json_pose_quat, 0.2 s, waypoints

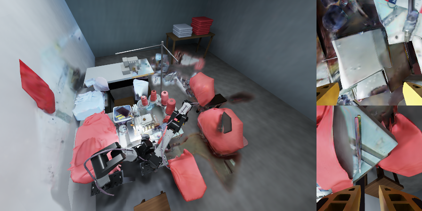R 248 -523 122, -22 18 -96, -74 -67 4, 19. L 214 -161 105, 70 -34 -63, -57 27 -78, 67. Camera -83 -173 976, 57 -20 -80, -32 -95 0
{"right": {"position": [0.248, -0.523, 0.122], "rotation": [0.037, -0.904, 0.405, 0.135], "gripper": 0.019}, "left": {"position": [0.214, -0.161, 0.105], "rotation": [0.226, -0.481, 0.763, -0.367], "gripper": 0.067}}

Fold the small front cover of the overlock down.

{"right": {"rotation": [0.038, -0.903, 0.405, 0.136], "gripper": 0.020}, "left": {"position": [0.227, -0.168, 0.106], "rotation": [0.254, -0.488, 0.744, -0.380], "gripper": 0.066}}
